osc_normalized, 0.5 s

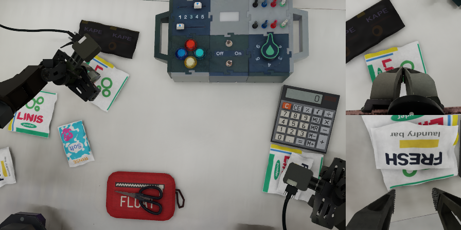R 201 -454 69, 0 -1 -100, 93 -37 0, 46. L 474 135 74, 21 -23 -95, -71 -71 1, 0. Camera 297 -187 860, 9 13 -99, 4 -99 -13

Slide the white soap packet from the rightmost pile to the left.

[0.053, -0.020, -0.148, -0.015, -0.029, 0.028, -0.37, 0.000, 0.000, 0.000, 0.000, 0.000, 0.000, 1.00]
